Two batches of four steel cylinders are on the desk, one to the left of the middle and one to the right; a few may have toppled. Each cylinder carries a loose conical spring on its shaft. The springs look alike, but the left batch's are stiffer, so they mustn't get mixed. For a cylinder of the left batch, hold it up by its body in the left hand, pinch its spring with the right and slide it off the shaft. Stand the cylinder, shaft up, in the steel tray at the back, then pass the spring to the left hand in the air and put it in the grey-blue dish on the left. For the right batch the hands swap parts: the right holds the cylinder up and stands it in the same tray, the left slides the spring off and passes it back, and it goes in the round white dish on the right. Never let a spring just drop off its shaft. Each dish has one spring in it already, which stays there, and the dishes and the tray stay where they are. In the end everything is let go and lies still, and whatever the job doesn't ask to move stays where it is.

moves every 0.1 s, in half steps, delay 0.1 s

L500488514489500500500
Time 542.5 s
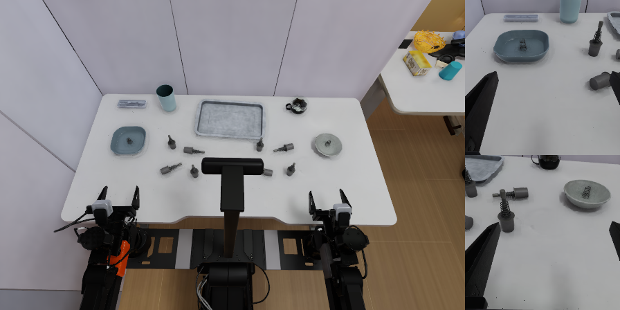C560 R580685325497506600600494503094 L416682327498506600600500502094

L501474527477500500500
L502470551466502500500
L503476569462502501500
L509492561465504501500
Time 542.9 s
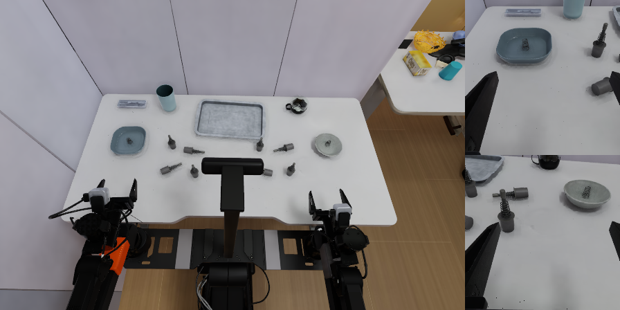C560 R580685325497506600600494503094 L416675334497520598600501503094

L512504564466506502500
L516506571467510504500
L511510568472510505500
L518516567474518505493
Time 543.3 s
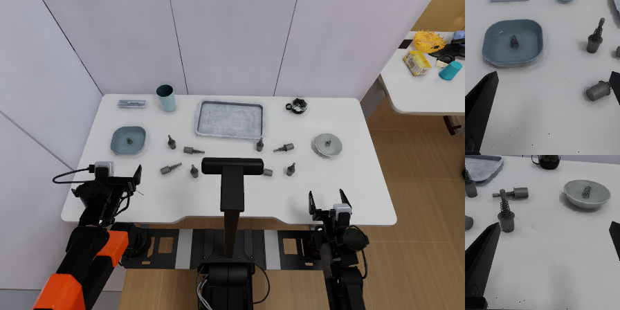C560 R580685325497506600600494503094 L419674346503538592600503495094

L526520567476526507493
L518514547483516505495
L521518544486520503493
L536518546487532504494
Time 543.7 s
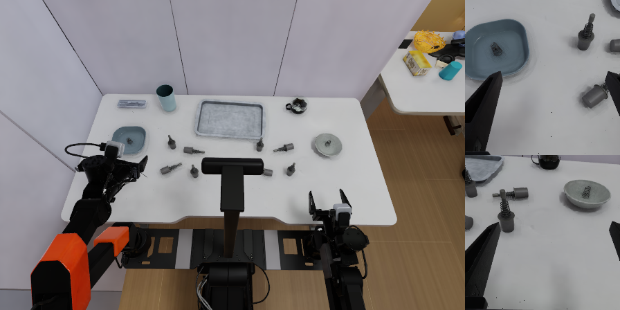C560 R580685325497506600600494503094 L424677355516548586597506479084

L536518551490536504492
L536522548490538504494
L531524546493536501491
L531524546496536499493
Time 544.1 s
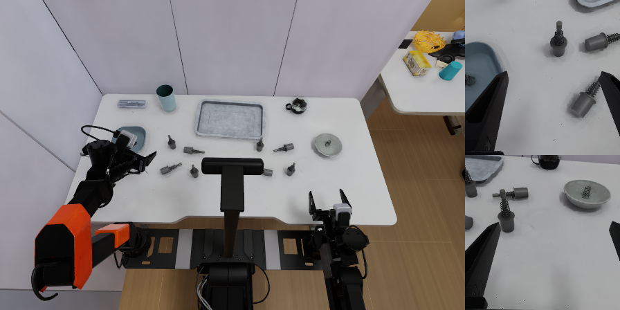C560 R580685325497506600600494503094 L433679363538552577587508452074

L528528546496536496491
L525530546496536496494
L511524531496520499500
L500530528493508499500
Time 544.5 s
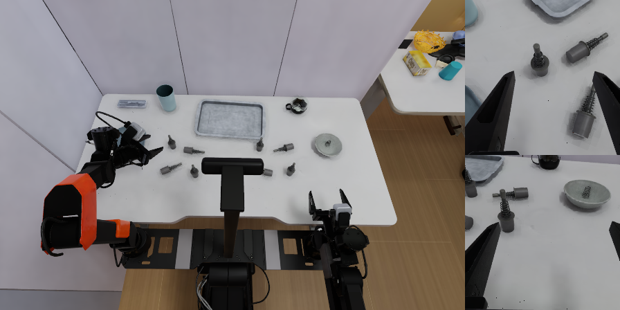C560 R580685325497506600600494503094 L438683370555552565574505433065

L498528527494506497500
L498524527496506496500
L497524523494504497500
L497520520
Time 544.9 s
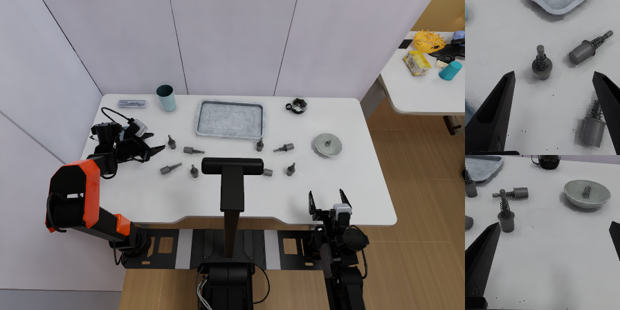C560 R580685325497506600600494503094 L438687374558553562572502430065

L500514517499502499500
L500512514
L501510513499504499500
L501510513
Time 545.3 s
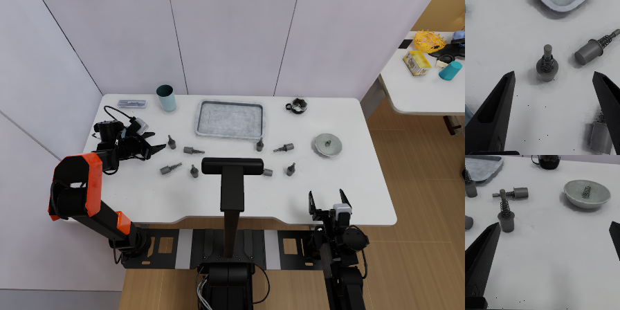C560 R580685325497506600600494503094 L438689377559553560571501430065

L500510511497502500500
L500506506
hold
hold
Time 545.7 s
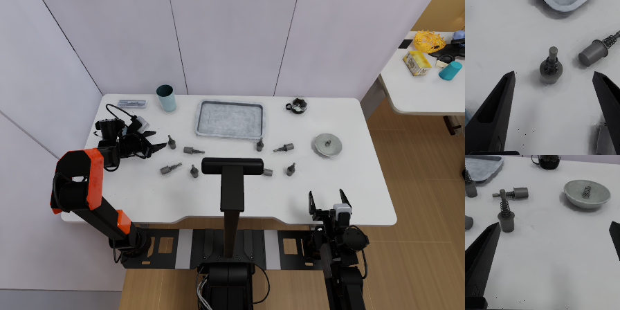C560 R580685325497506600600494503094 L438690378560554560571500429065

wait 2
R501484510 L506524503
R500466520 L511550509
R500452534 L515574510496502499488
R501444544503500500500 L521584510493502499488
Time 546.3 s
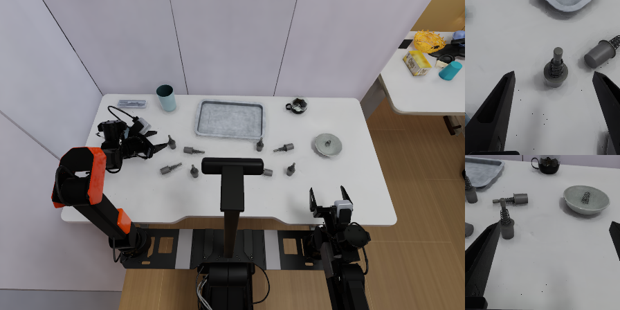C560 R581679328497505600600494503094 L439696381560552561570503429060

R500446545 L521580513494500500493
R498454549 L521566510494500500486
R497454557 L520552509493502499487
R496456562500498500500 L520542509496502499493
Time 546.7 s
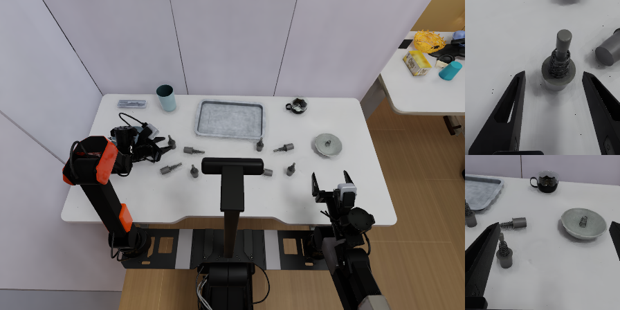C560 R580669338497504600600494504094 L442707384560552560570502428042

R498472541 L514528506
R492478541500496500494 L510522502
R474474551503486500494 L508516503
R465474565501480501500 L510514504
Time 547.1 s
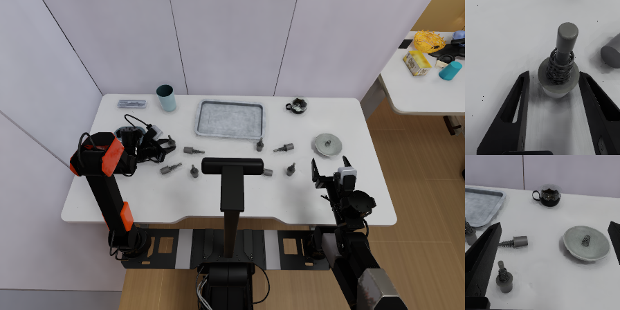C560 R578663348492502600599494508089 L444710385560552560570502428041

R477484542499486501500 L508510503
R471488536499484501492 L504506499497500500472
R454486539501476501492 L501502499499500499472
R450488543500474503500 L503500500500500500485
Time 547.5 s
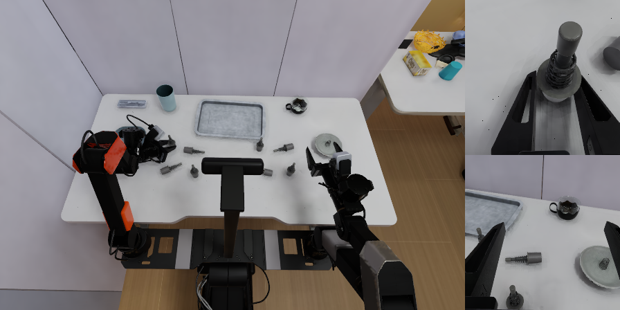C560 R571660356478502598597494522082 L445712385561553559569501428025

R444492540500472503492 L500492500500498500489
R436492537500470503492 L501484499500498500489
R447496529499476501500 L501484499500500500489
R445498523500474503492 L516468499500502500490
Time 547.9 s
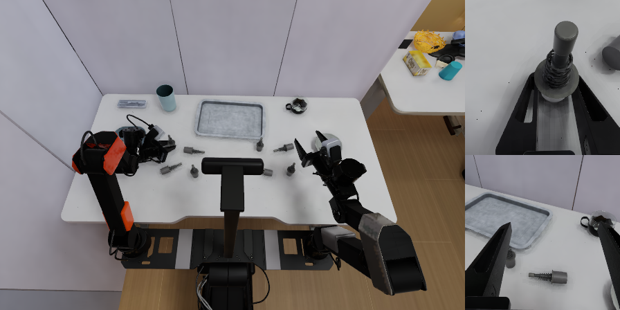C560 R560659363461503592592496539074 L445712385560554559570499429025

R435498522501468501493 L530452502503506500490
R446500519500476500500 L533450502506508497490
R453502515499480501492 L545450503507508499490
R449500511501478501492 L562454501504510499490
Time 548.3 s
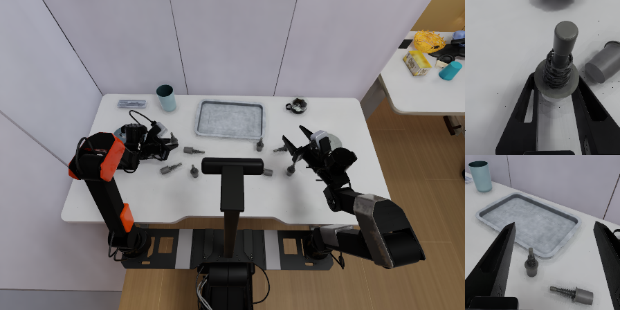C560 R550659366445502584584497555064 L450706385561556556568498427025

R445500512501474501495 L578450499506514497490
R463504508499482501500 L557458501507512499490
R463502505500484503492 L555464499506512500490
R453502504501478501492 L564464499504512499490
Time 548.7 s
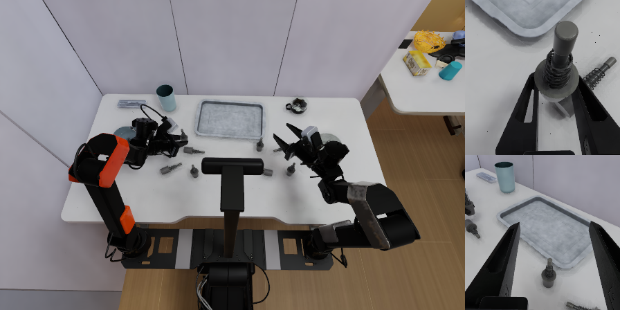C560 R541659368434501576575497566056 L461701385564556552563499423025

R443506505501474501500 L579458498504514496490
R462506507499484501500 L559466498504510499490
R459506504499484501493 L559468498504510499490
R449508502500478503493 L567466496503512497490
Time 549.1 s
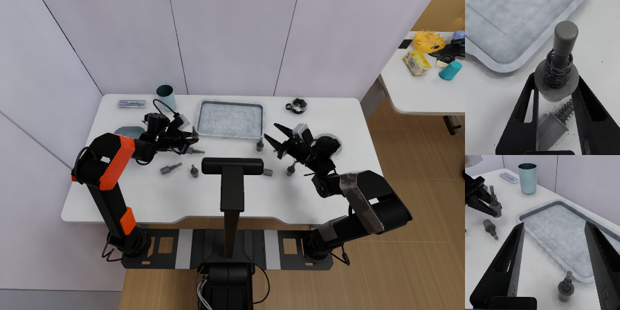C560 R532660368425501566566498575049 L472696384568556548558499419025

R442512504500474503500 L579462498503516497490
R460512505499484501500 L559472498503510497490
R457512508500484500492 L558474499503510497490
R446516511501480501492 L565472498501512499490
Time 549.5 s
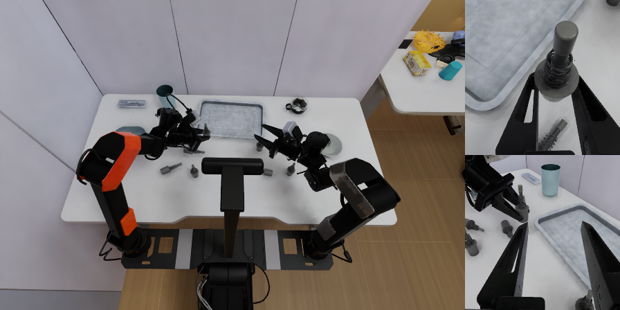C560 R523662369416500555555499584042 L484692384572555543552499415025

R440524516500478503500 L574466498503512500490
R456522512499484501500 L559474498501510499490
R470518521500492500500 L551478498501508499490
R479516524 L544482499501506499490
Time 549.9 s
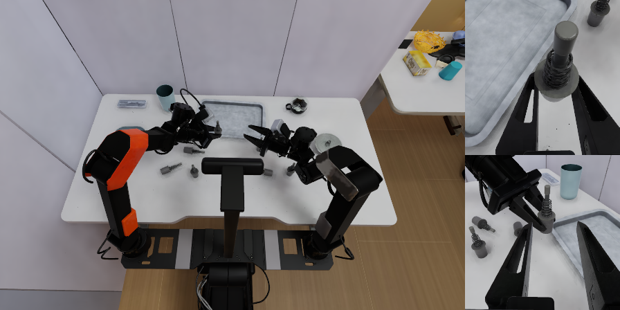C560 R515667372411500545545500589038 L494687384574555539547500412025

R481516527500498500500 L542480498503506497490
R484518521 L534484498501506499490
R486510517 L528486497
R490508513 L523486500501504499490
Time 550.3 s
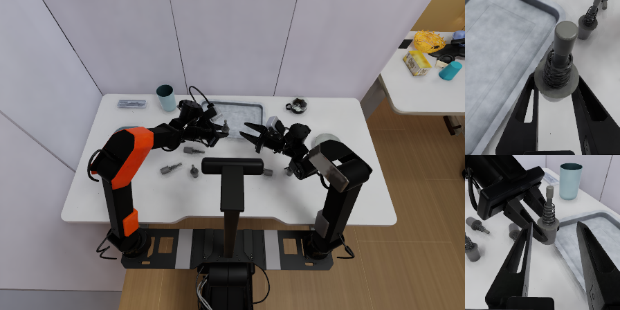C560 R512670376411500545545500589038 L501685383575555536544500410025

R491506511501498501500 L521486499
R491506511 L520486500
R491508511 L520486500503504497490
R491506511 L520486500
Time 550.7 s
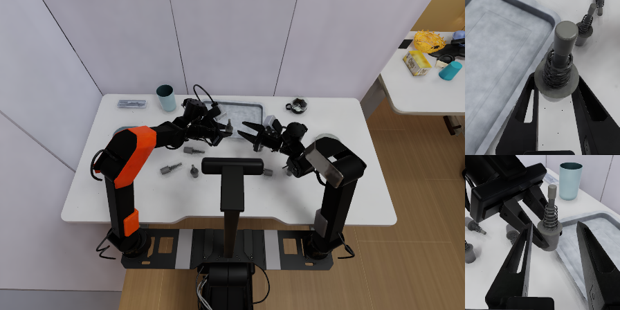C560 R510672379410500544544500590038 L504684383576555535542500409025

R494504508 L514490500
R497500503 L510492499
L504492499
L503490500
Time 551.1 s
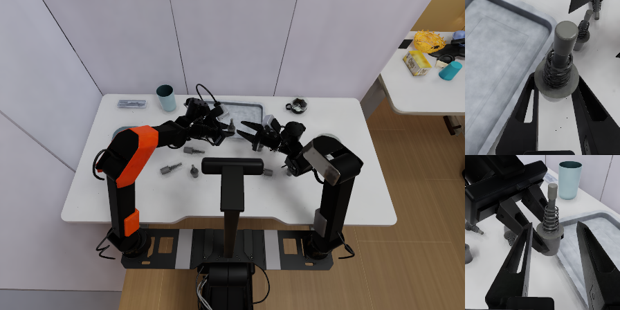C560 R510672380410500544544500590038 L505684383576555535541500409025

L503490500
L503492500
L503494500
L501494501
L500494500
L500496500
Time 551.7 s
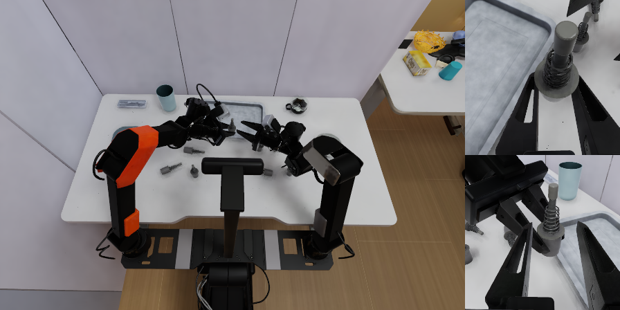C560 R510672379410499544544500590038 L506683383576554535541500409025

hold
hold
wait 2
R486508506
R474518511
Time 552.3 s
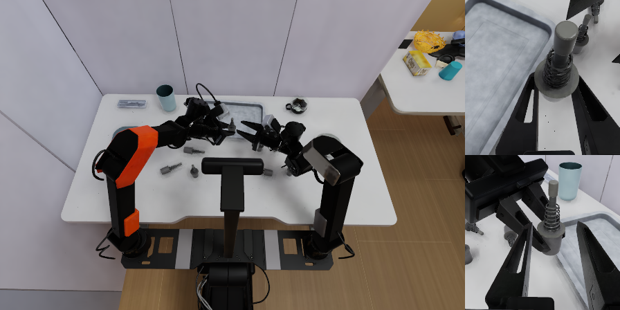C560 R509672380410499544544499590038 L506683383577554535541500409025

R466520514499498499493
R467516515499498499493
R473506512500500500494
R479504510
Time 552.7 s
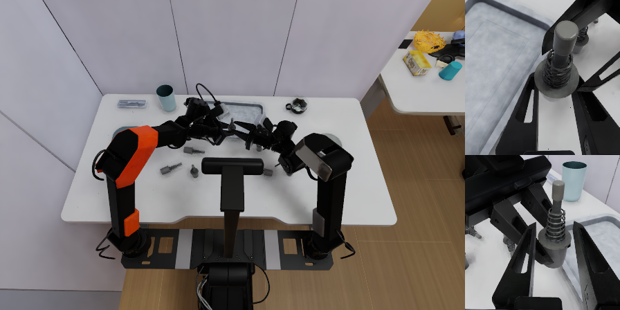C560 R503674382410499543543499590030 L506683383577554535541500409025

R489504506499500499479
R497504503499500499480
R500504503499500499490
R501504501499502499493
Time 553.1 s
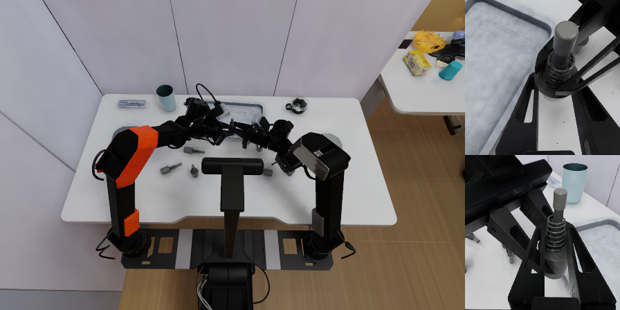C560 R501674383410499543543500590017 L506683383577554535541500409025

R501504501499502499493
R501504501499500499493
R500488500
R500474500
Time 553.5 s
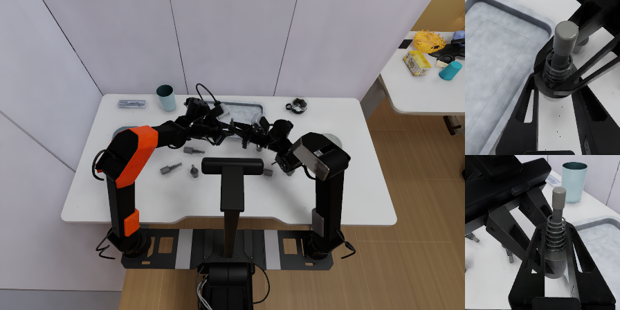C560 R501675383410500543543500590017 L505683383576554535542501409025

R500452500
R500436500
R500424500
R500424500
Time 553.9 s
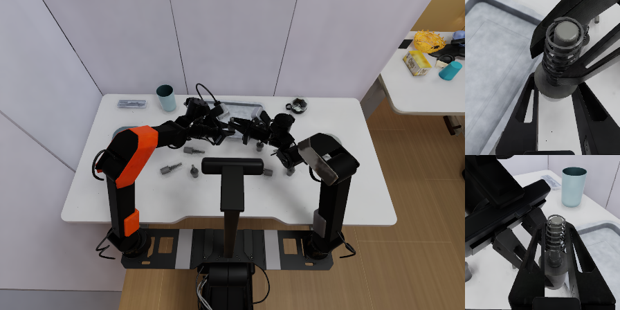C560 R501665383410501543543501590017 L506683383576554535542501409025

R510446493 L493504515
R520468489 L485506534
R523490489 L477518559499492501490
R524500493 L469530577497484503490
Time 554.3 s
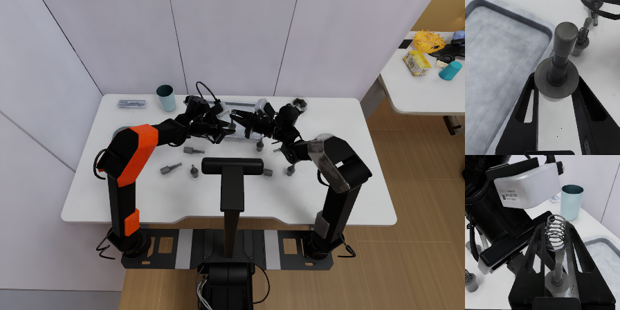C560 R504657382410499543543499590017 L505682387577553535542500409025

R521500493 L472536572497484503490
R517500495 L475542572497484503490
R514500494 L478546575497482503490
R513502496 L477546579499482501490
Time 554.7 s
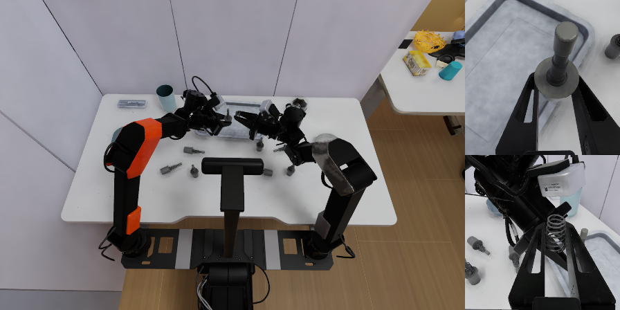C560 R506658380410500543543500590017 L501688400573554542550500413025

R509500497 L484534552499488501490
R509498497 L484536552499486501490
R506500497 L485538562499484501490
R507502499 L481544575500482503490
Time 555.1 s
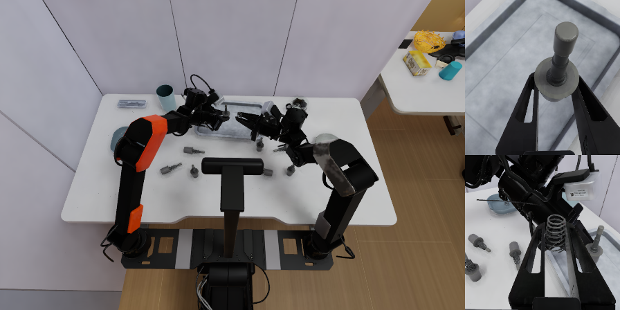C560 R508658380410500543543500590017 L500693410569553548557500418025

R504502499 L481538552499488501490
R506502500 L484548546497488503490
R504502499 L487552555499486501490
R504504499 L488556562499484501490
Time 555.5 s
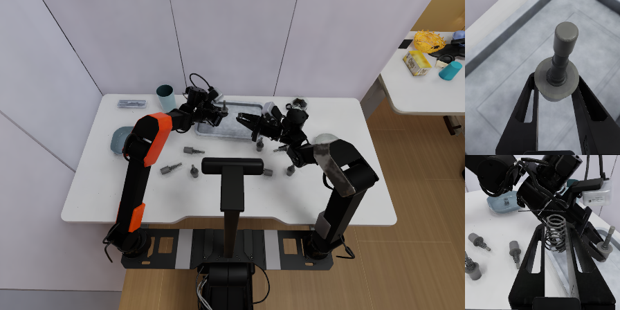C560 R508658380410500543543500590017 L498699420565554554563501423025

R500506500 L488564548497484503490
R497508503500502500490 L494568534497486503490
R494508503 L498554518499494501490
R491512503500504500490 L500540511
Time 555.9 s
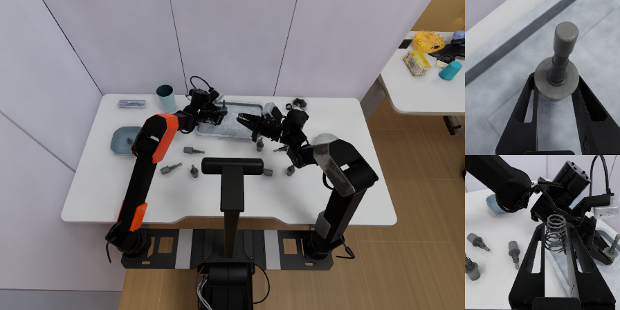C560 R508659380410500544544500590017 L497709427560555558570501428025

R490514501 L497522506499498501517
R489516500500504500490 L496512504499498501517
R486518503 L489490497500498500512
R484518501500504500490 L482478490
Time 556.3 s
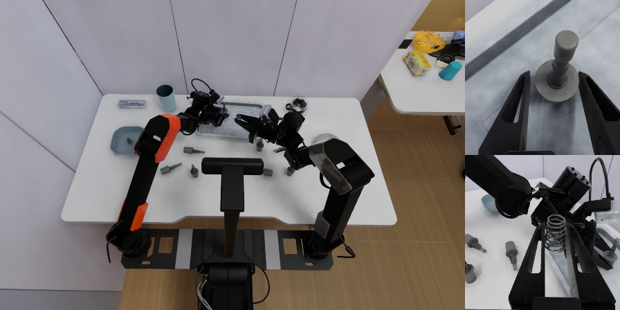C560 R506662380411499546546500589017 L497710427560554559570501428041

R484520504 L473454481497496503500
R483520503500504500490 L469438474494496506500
R487516504 L472438477496496504500
R487516501500502500490 L476434476496494504500
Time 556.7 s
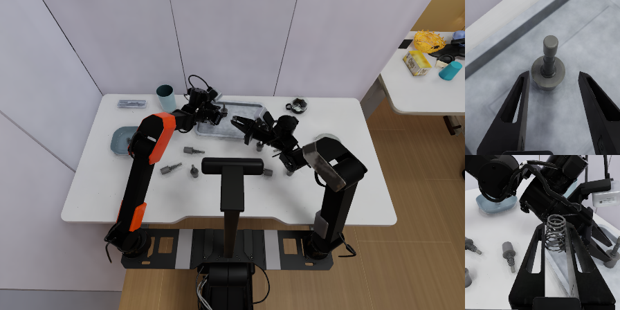C560 R503665381413499549549500587017 L495701422559557558570500429041

R487514504500504500490 L478436469493492507500
R484516504 L482430462493492507500
R484516504500504500490 L488426456494492506495
R486514506 L492432446494494506495
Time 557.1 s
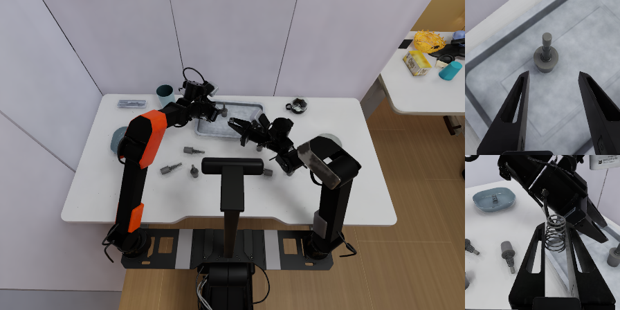C560 R500668382414500551551500586017 L490690416552563557574500433039

R483514503500504500490 L492436443493496507500
R489508503 L495458463496498504500
R489506503 L493458465496496504500
R487506507501504501490 L488458453493494507500
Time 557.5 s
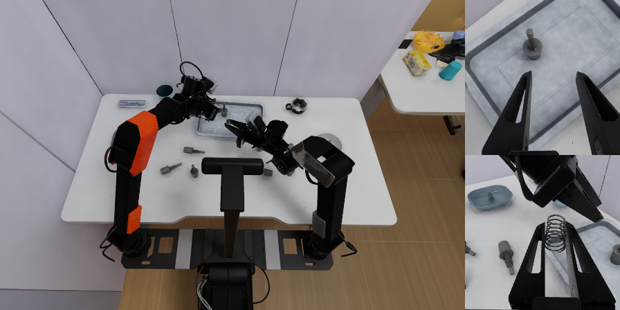C560 R498670383415500553553500585017 L489680408549566557576500435037

R483510508 L489452443491494508500
R486508503 L495460463
R489504506501504501490 L496458462497498503495
R487502510 L492462452493494507495
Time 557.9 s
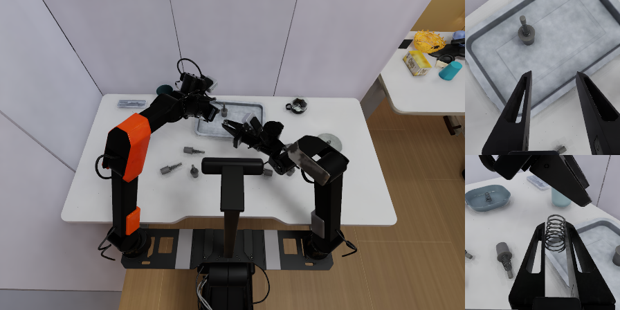C560 R496672384417500555555500583017 L488672400545570556578500438035

R484502507500502500490 L495462449493496507500
R487502507 L499464459496498504500
R489500506500502500490 L506478469496498504500
R490500507 L514494472496498504500
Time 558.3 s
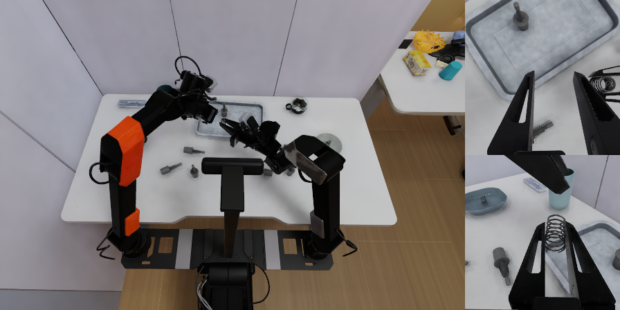C560 R493672385417499556556500583017 L488665392541574554580500440032

R491502506500502500490 L519502476496498504500
R493502507 L514504478494498506500
R493502504 L511504483496498504500
R494502503500502500490 L511508486
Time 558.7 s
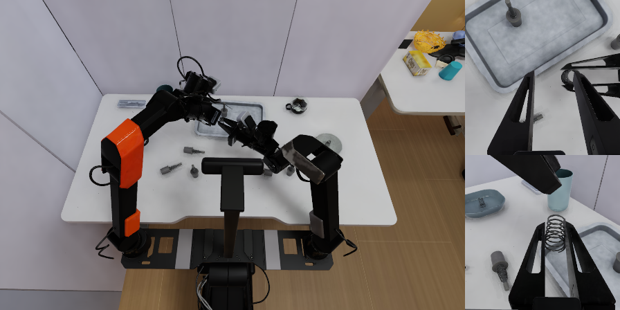C560 R492672387418499557557500582017 L491663388540574554581500441032

R496500504 L510512487496500504500
R494500503 L509510489494500506500
R496500504 L509508489496498504500
L504510493
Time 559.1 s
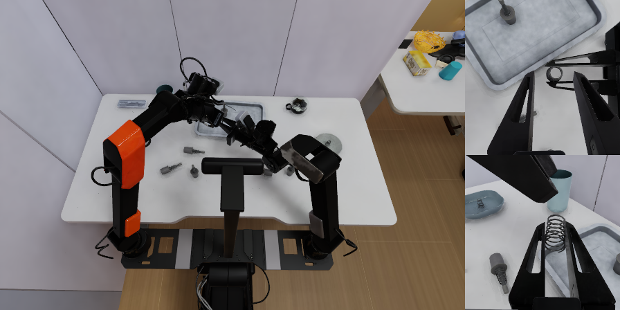C560 R491672387418499557557500582017 L492662386539575554581500442032

L501512496
L499512499
L497510500
L497510500
L497510500
L497510500
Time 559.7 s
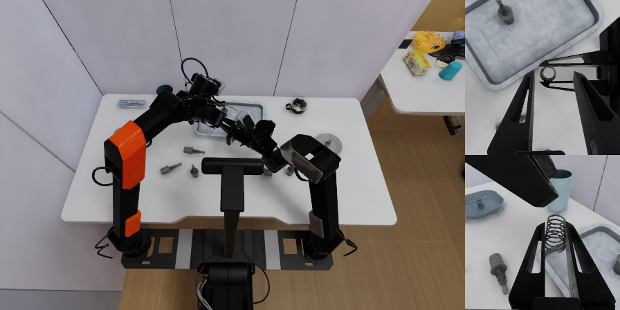C560 R491673387418499558558500582017 L493663385538575553581500442032

L500506500
L500504500
hold
hold
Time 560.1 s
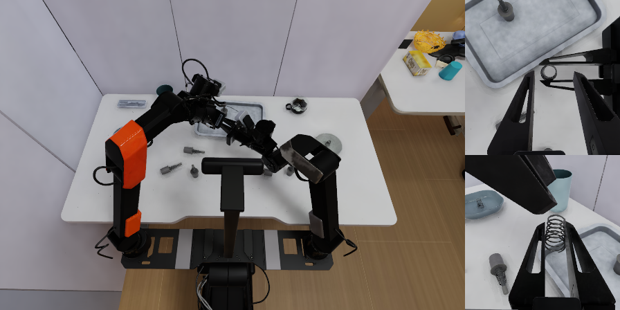C560 R491673387418499558558500582017 L493664385538576553581500442032

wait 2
L501518507500500500495
L504536516500500500495
L503540514499500501494
L501532510
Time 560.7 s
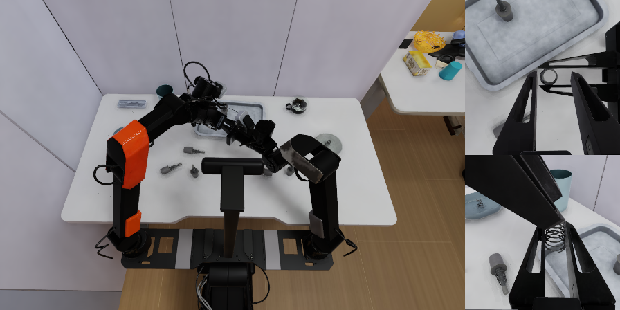C560 R491673387418499558558500582017 L494669386537576553581500442026

L499516507500500500481
L496506504500500500482
L500500500500502500491
L500500500500502500493
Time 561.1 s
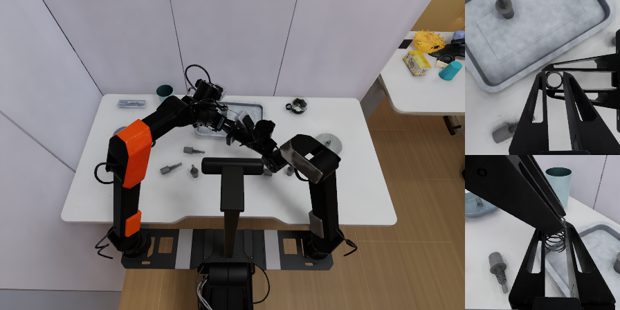C560 R491673387418500558558500582017 L493671387537577553582500443014

L500498500501502499494
L500498503501502499494
R500498500500502500515
R499498499500502500515
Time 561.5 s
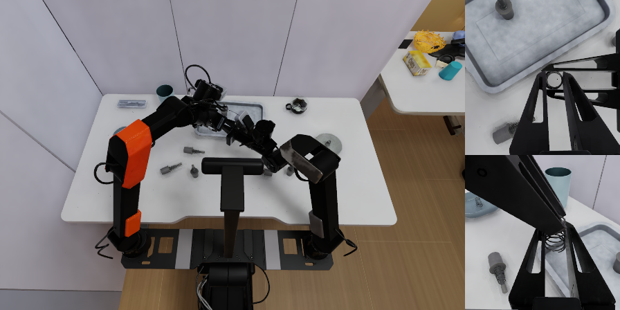C560 R491673387419500558558500581019 L494671387537576553581500442014

R499500499500500500511
hold
hold
hold
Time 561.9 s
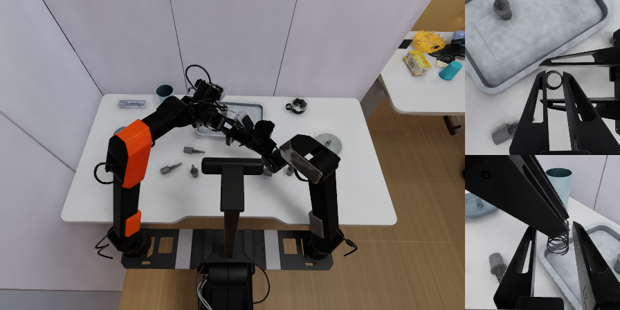C560 R491673387419500558558500581030 L494671387538576552581500441014

hold
R509500494 L492490500
R519500487 L480478500
R528502483 L452484502500496500490
R534504483499500499500 L431492506501492499490
R530504488 L431494503500492500490
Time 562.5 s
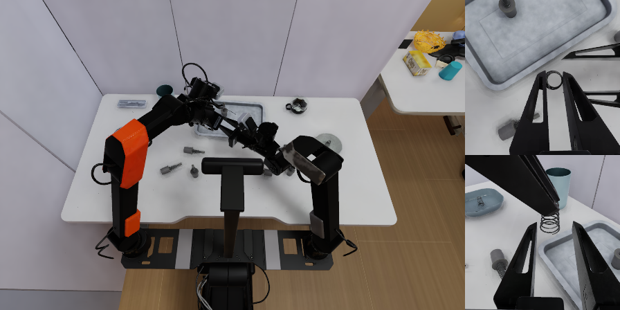C560 R495673385418500558558500582030 L487671387536578552581500442014

R531504489496496493506 L429498502501492499490
R534508489494492489506 L425504503503492497490
R543508492496494487500 L415510502501490499490
R530506496497498491500 L441500502501492499490
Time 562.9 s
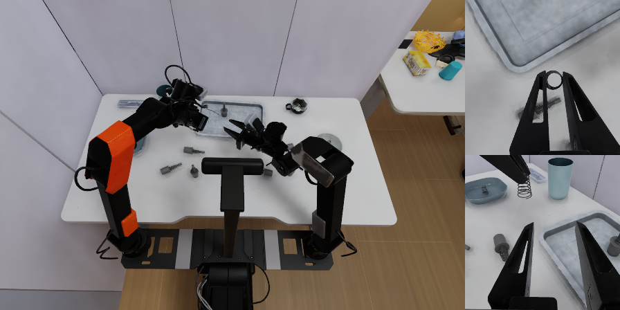C560 R501674382416506554554498584036 L474673388534578553584500445014

R527508496494496491506 L441500502501494499490
R533512493493492490506 L433508504501494499490
R542512498493494487500 L417516503500490500490
R530508499496498490500 L442506504501492499490
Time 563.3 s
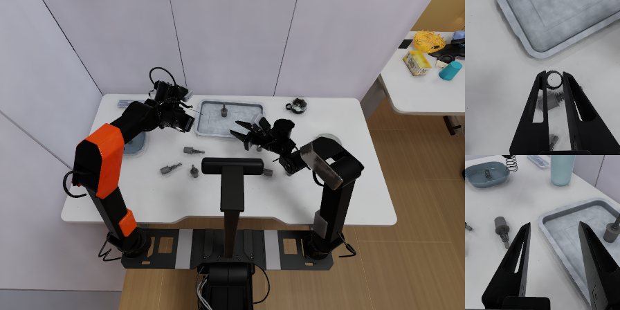C560 R507676381414513550550498586041 L463675388533578554585500447014

R527506499494496491506 L442504504501492499490
R533510496496494490506 L433510504501492499490
R542510500494496489500 L417516503500490500490
R528506500496496493500 L442508504501492499490
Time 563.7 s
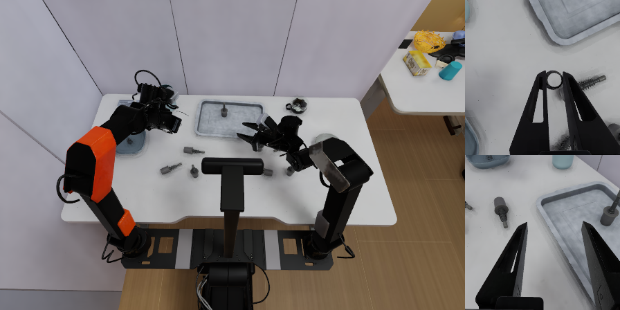C560 R513678380414521546547497588047 L452678389532578555587499450014

R527504502496496493505 L442508504501490499490
R533508499494494489505 L435512502503492500490
R540508500493494487500 L418516502500490500490
R527502502496496493500 L441508502500492500490
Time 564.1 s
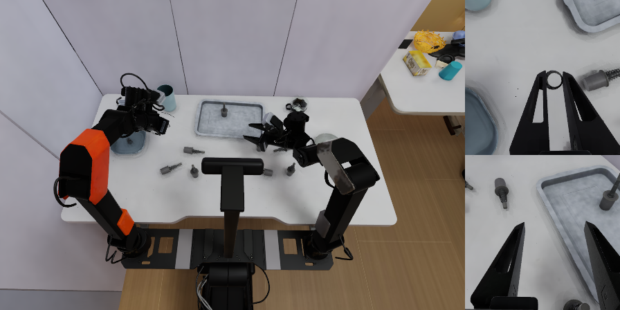C560 R518680380414529541542497591051 L441681389530577556588499453014

R528504503496496493506 L439510504500490500490
R533510499496494490506 L433514504501492499490
R541510502494496489500 L418518502500490500490
R527504502496496493500 L441512502500492500490
